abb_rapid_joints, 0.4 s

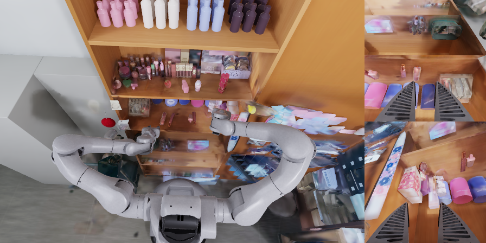R joints 82 -38 -152 -134 -15 -15 56, 580 -227 256, 67 -22 -71, 28 96 -3, 68. L joints -58 64 153 -146 61 12 -61, 527 194 123, 71 0 -70, 0 100 0, 44. Camera -119 4 1270, 52 1 -85, 4 -100 2
T_ROB_R: MoveAbsJ [82.4,-38.4,-152.1,-133.9,-15.1,-14.9,56.1], vmax, fine, tool0;
T_ROB_R: g_MoveTo 67.8;
T_ROB_L: MoveAbsJ [-57.7,63.8,153.4,-146.0,60.8,11.7,-60.8], vmax, fine, tool0;
T_ROB_L: g_MoveTo 43.5;

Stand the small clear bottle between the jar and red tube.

T_ROB_R: MoveAbsJ [65.8,-29.9,-154.8,-133.7,-22.3,-38.6,55.5], vmax, fine, tool0;
T_ROB_R: g_MoveTo 69.2;
T_ROB_L: g_MoveTo 44.5;
